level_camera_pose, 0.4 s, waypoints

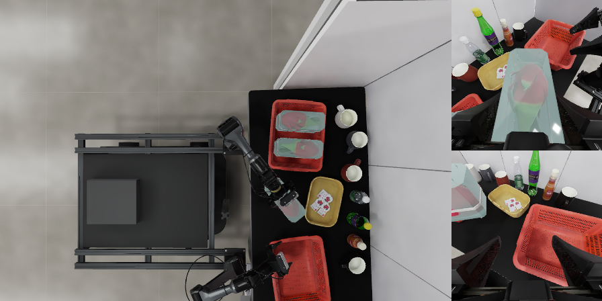R 236 1793 -450, 67 67 32, 43 0 -90, 98. L 236 1760 -204, 43 74 -52, -77 0 -63, 84. Camera 2011, -2 100 1, 100 2 0
R559948137567567532543500410098 L559940199543574448423500437084

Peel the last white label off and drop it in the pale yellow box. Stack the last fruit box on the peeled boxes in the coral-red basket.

R554952135566568532542501409100 L564927214555570454436500423074
